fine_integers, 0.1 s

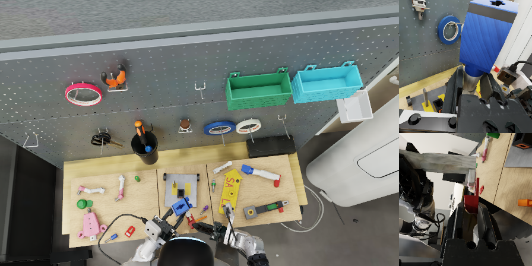R 157 4 152, 21 97 -11, 16 -15 -97, 17. L 200 50 245, 83 -55 0, -55 -83 0, 24. Camera 75 -10 1257, 36 2 -93, 8 -100 1
15669,358,15169,-16946,177,-3071,1690,19984,5024,24478,18874,-5641,18863,2405

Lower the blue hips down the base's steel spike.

16210,664,15163,-16973,149,-3123,0,19979,5013,24502,18870,-5644,18866,0
